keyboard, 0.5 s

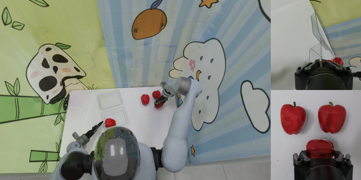R 214 1249 528, -19 98 -9, 90 21 38, 76. L -275 1238 364, 54 34 77, 40 -91 13, 7. Camera 1294, 0 88 48, 100 0 0

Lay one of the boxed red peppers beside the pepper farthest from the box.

R> f5 z22 L> x7
